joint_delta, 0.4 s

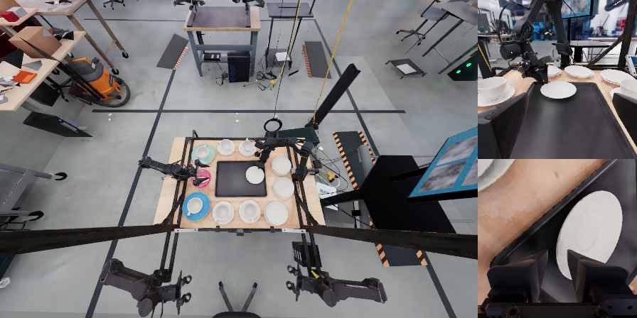R joints -35 111 59 -44 -33 -5, 89 -164 30, -49 27 -83, -71 43 56, 25. L joints -17 5 0 2 -21 0, -11 217 187, 6 -100 -5, -100 -6 -1, 80. Camera -301 4 1055, 41 0 -91, 0 -100 0

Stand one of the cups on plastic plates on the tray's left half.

R425459592324515413506
